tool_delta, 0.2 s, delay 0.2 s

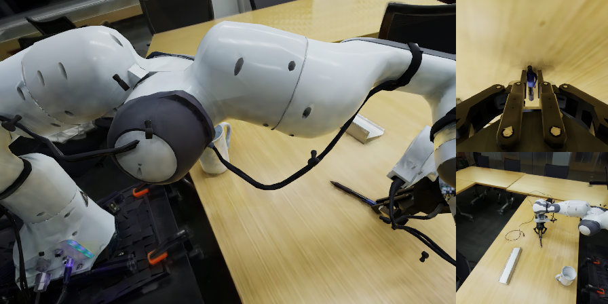R 238 541 364, -40 80 44, -74 0 -68, 15. Camera 556, -12 66 74, 98 18 0

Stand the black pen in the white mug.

R443510467499507504485
